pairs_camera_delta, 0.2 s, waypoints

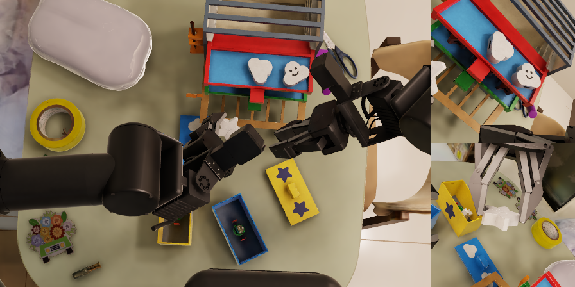R 121 -1 936, -78 28 57, 29 -64 71, 33. L 23 -24 943, 35 -49 80, 62 76 19, 47. Camera 1168, 0 -22 -97

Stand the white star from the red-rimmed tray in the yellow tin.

R: position x=-19 y=-6 z=-6 rotation rx=-5.5 ry=-1.5 rz=-2.3 grip=-1 | L: position x=-1 y=+33 z=-4 rotation rx=+5.0 ry=+1.5 rz=-0.3 grip=-45
